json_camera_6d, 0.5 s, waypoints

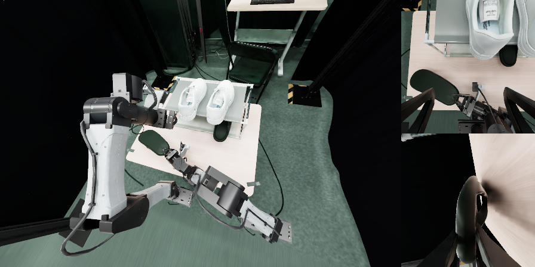R -202 97 697, -74 -50 44, 8 59 80, 20. L -152 -63 506, 23 -5 97, 96 17 -22, 98. Camera 717, -13 -44 -89
{"right": {"position": [-0.202, 0.097, 0.697], "rotation": [0.662, -0.635, 0.398, 0.082, 0.590, 0.803], "gripper": 0.020}, "left": {"position": [-0.152, -0.063, 0.506], "rotation": [0.154, -0.984, -0.088, 0.960, 0.170, -0.224], "gripper": 0.098}}

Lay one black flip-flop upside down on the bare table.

{"right": {"position": [-0.195, 0.106, 0.705], "rotation": [0.669, -0.636, 0.386, 0.137, 0.615, 0.776], "gripper": 0.056}, "left": {"position": [-0.152, -0.063, 0.505], "rotation": [0.154, -0.984, -0.088, 0.960, 0.170, -0.224], "gripper": 0.098}}
